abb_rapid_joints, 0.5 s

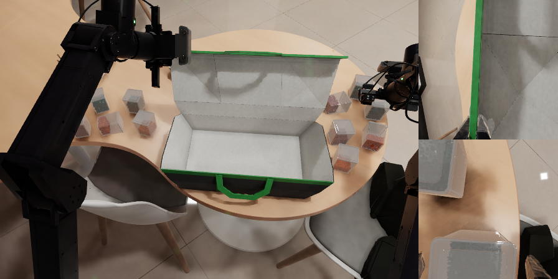R joints -18 146 141 -57 -5 -6, 578 -477 54, 43 -8 -90, -20 -98 0, 77. L joints -15 126 138 -49 25 84, 566 103 270, 59 -56 -58, -67 6 -74, 5. Camera 0 -1 704, 57 4 -82, 2 -100 -4
T_ROB_R: MoveAbsJ [-17.7,145.7,140.9,-56.7,-4.7,-5.8], vmax, fine, tool0;
T_ROB_R: g_MoveTo 77.5;
T_ROB_L: MoveAbsJ [-14.6,125.8,138.3,-49.2,24.8,84.1], vmax, fine, tool0;
T_ROB_L: g_MoveTo 4.9;

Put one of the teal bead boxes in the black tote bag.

T_ROB_R: MoveAbsJ [-17.6,146.7,140.9,-55.2,-3.9,-5.4], vmax, fine, tool0;
T_ROB_R: g_MoveTo 35.3;
T_ROB_L: MoveAbsJ [-14.7,126.2,139.3,-50.8,24.6,83.9], vmax, fine, tool0;
T_ROB_L: g_MoveTo 0.0;
